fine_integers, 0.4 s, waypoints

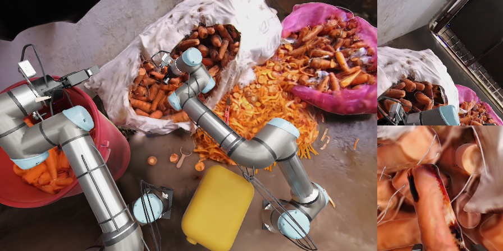R 659 334 168, 8 49 -87, 92 -36 -11, 46. L 434 481 621, 71 -60 -37, -21 -68 70, 62. Camera 128 146 1226, 25 3 -97, 10 -99 -1
65860,33411,16815,-22705,-14989,-4948,4584,43415,48139,62119,20960,1670,10155,6230

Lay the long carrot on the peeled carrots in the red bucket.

64910,38239,26936,-23713,-9104,-6189,901,43434,48152,62080,20978,1658,10170,6260
